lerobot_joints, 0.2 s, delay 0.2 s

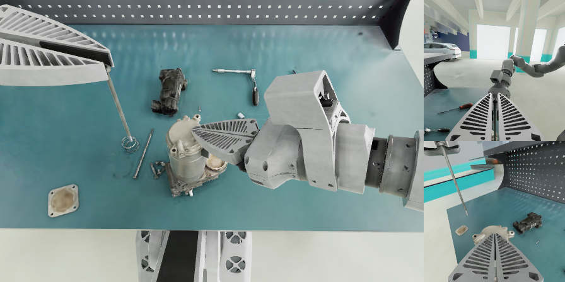R joints -98 -52 14 -138 53 -55 33, 427 -63 229, 39 78 -49, 84 -52 -16, 0. L joints -35 75 140 -109 -81 -15 -60, 412 29 399, -8 -98 -19, -100 7 5, 10. Camera 255 -89 546, 44 1 -90, 2 -100 0
{"right_j1.pos": -98.2, "right_j2.pos": -51.9, "right_j3.pos": 14.0, "right_j4.pos": -138.3, "right_j5.pos": 52.9, "right_j6.pos": -55.0, "right_j7.pos": 33.3, "right_grip.pos": 0, "left_j1.pos": -35.1, "left_j2.pos": 74.6, "left_j3.pos": 140.0, "left_j4.pos": -109.5, "left_j5.pos": -81.2, "left_j6.pos": -15.3, "left_j7.pos": -60.1, "left_grip.pos": 8}

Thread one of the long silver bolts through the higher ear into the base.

{"right_j1.pos": -98.2, "right_j2.pos": -51.9, "right_j3.pos": 14.0, "right_j4.pos": -138.3, "right_j5.pos": 52.9, "right_j6.pos": -55.0, "right_j7.pos": 33.3, "right_grip.pos": 0, "left_j1.pos": -36.4, "left_j2.pos": 78.3, "left_j3.pos": 141.8, "left_j4.pos": -118.8, "left_j5.pos": -85.6, "left_j6.pos": -11.4, "left_j7.pos": -48.6, "left_grip.pos": 0}
